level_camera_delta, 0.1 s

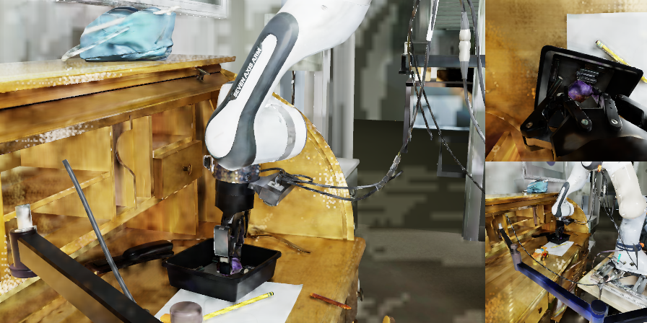R -23 427 1084, -6 100 3, -31 1 -95, 47. Camera 468, 0 21 98, 100 0 0

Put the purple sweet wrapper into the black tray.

R494506504500501502460
